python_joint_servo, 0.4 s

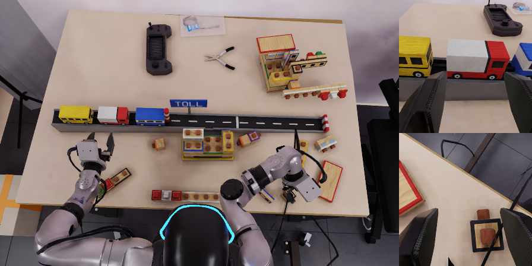R joints -77 8 -84 5 -6 4 -92, 197 -311 61, -47 -41 -78, -58 81 -7, 55. L joints -25 103 -56 -13 -98 -31 11, 331 308 144, 97 2 -26, 2 -100 0, 51. Camera 49 -6 985, 34 2 -94, 6 -100 0
right.servo_j([-1.350, 0.141, -1.463, 0.093, -0.110, 0.075, -1.608])
right.gripper.move(0.055)
left.servo_j([-0.441, 1.806, -0.977, -0.235, -1.707, -0.541, 0.195])
left.gripper.move(0.051)

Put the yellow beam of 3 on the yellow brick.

right.servo_j([-1.462, 0.202, -1.546, 0.111, -0.235, 0.071, -1.586])
